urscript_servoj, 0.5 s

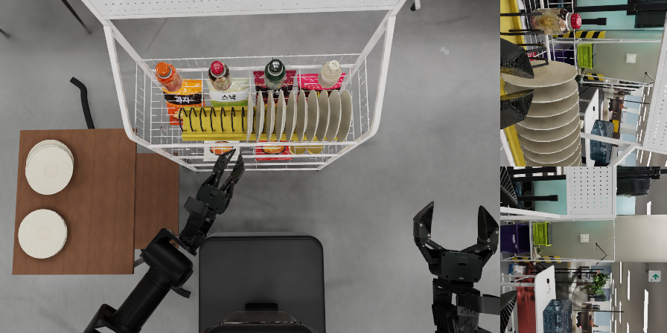R joints 85 -25 -43 -152 -48 -15 -10, 319 -410 365, 100 -10 -1, -10 -100 0, 94. L joints 19 32 -27 -122 25 8 12, 441 62 144, 88 -44 -18, -42 -90 11, 14. Camera 313 -10 1097, 10 3 -99, -1 -100 -4
servoj([1.4812, -0.4439, -0.7518, -2.6454, -0.8297, -0.2617, -0.1831]) # right
rq_move(0) # right
servoj([0.3375, 0.5521, -0.4773, -2.1261, 0.4408, 0.1342, 0.2122]) # left
rq_move(217) # left

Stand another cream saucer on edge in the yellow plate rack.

servoj([0.4738, 0.6564, -0.4065, -2.3302, 0.4846, 0.1763, 0.2685]) # left
rq_move(215) # left
